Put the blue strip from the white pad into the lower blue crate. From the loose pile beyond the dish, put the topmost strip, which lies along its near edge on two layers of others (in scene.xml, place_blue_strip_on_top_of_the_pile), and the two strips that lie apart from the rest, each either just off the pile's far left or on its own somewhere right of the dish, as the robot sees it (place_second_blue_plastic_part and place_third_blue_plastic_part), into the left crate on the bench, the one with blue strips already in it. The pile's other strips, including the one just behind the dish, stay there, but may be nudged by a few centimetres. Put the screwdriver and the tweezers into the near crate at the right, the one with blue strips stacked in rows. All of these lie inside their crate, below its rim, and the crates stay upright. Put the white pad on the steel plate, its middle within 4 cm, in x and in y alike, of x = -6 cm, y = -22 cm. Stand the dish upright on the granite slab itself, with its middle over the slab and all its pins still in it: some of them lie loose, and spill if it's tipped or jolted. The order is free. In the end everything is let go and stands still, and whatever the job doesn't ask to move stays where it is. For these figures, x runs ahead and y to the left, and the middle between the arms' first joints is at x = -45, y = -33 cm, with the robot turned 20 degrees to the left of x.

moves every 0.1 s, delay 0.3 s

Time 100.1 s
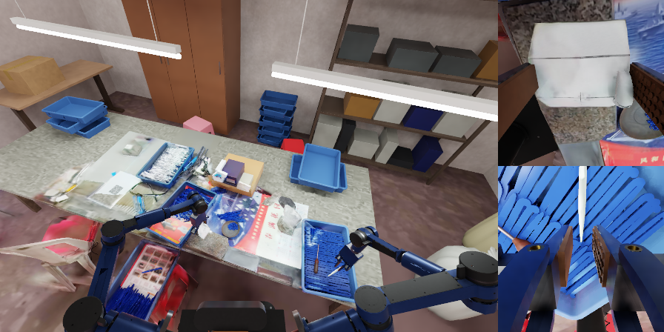C545 R628796358489599493550500414017 L437801412500600500549500587071

L583515463499494500490
L588515454499494500490
L584514448500495500490
L572512447500496500490
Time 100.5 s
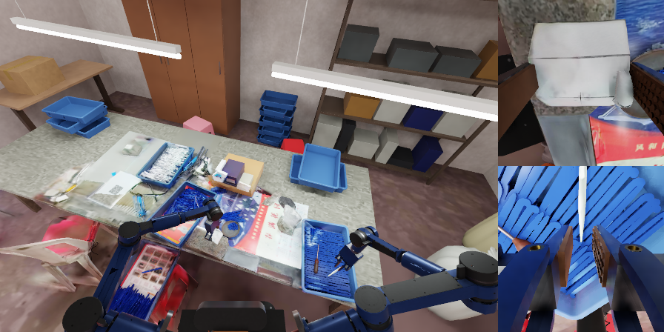C545 R628796358489599493550500414017 L461805403500600500541500591071

L555509455500497500490
L532506470
L513503487
L502501498
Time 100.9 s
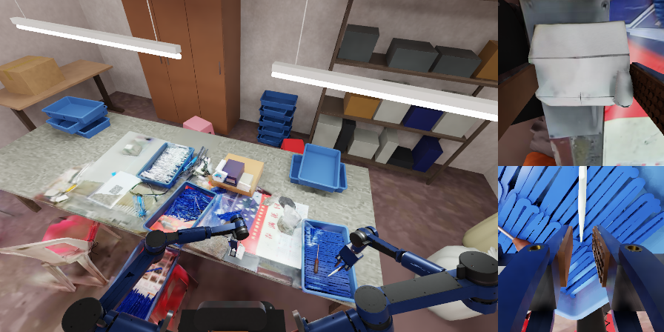C545 R628796358489599493550500414017 L494811383500600499533501594071

hold
hold
hold
L500506500
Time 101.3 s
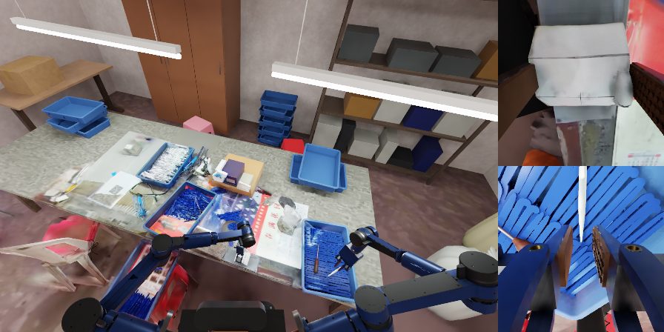C545 R628796358489599493550500414017 L500812378499600499533501594071

L500511500
L499512501
L500509499
L500508499
L500509499
L500509499
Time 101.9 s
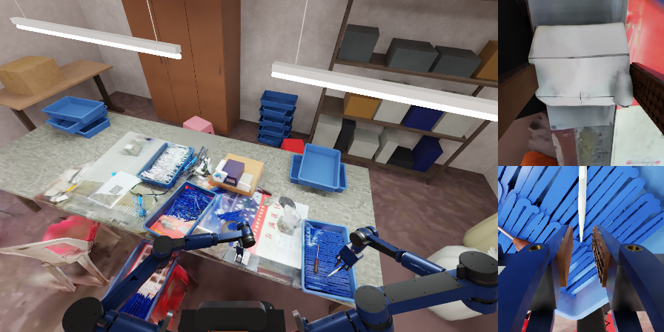C545 R628796358489599493550500414017 L499815379499600500532500595071

L500508500
L500507500
L500506499
L500504499
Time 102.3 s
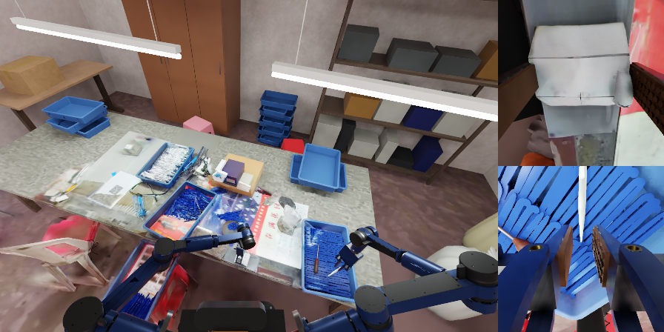C545 R628796358489599493550500414017 L499819379499600500532500595071

L500504500
L500503500500499500514
L500501499500499500505
hold
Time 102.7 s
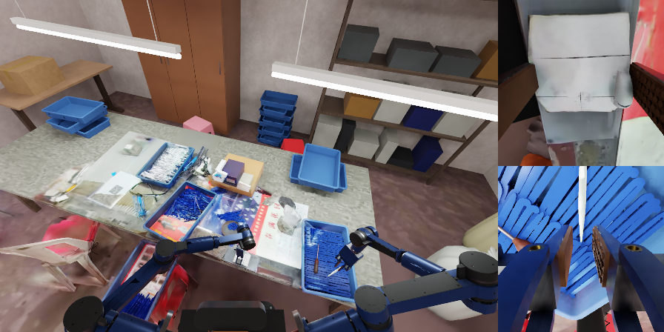C545 R628796358489599493550500414017 L499821379499600500532500595071

hold
hold
hold
L500494500
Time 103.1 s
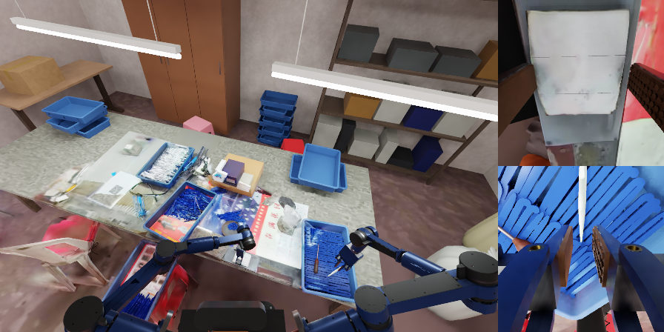C545 R628796358489599493550500414017 L499821379499600500532500595073

L500488500
L500486501
L500490501
L500496501
